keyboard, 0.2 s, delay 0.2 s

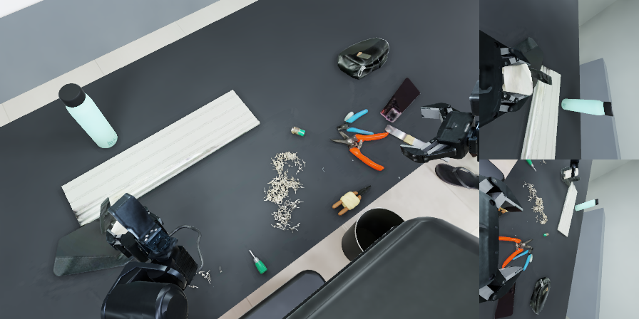R 369 621 356, -67 57 47, 57 0 82, 107. L -260 719 168, -69 57 45, 63 16 76, 63. Camera 821, 0 91 41, 100 0 0

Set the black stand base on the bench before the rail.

L> d2 r8 k2 l2 x21
